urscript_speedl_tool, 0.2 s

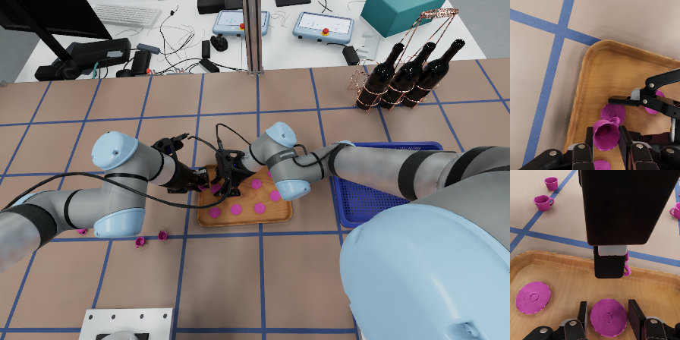R -165 678 239, -70 68 -22, -30 0 95, 43. L -197 630 227, 28 96 9, 91 -29 28, 28. Camera 697, -4 91 41, 100 5 0

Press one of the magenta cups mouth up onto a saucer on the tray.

speedl(in_tool([0.000, 0.000, 0.000, 0.00, 0.00, 0.00]), a=5) # right
rq_move(128) # right
speedl(in_tool([0.000, 0.000, 0.000, 0.00, 0.00, 0.00]), a=5) # left
rq_move(204) # left
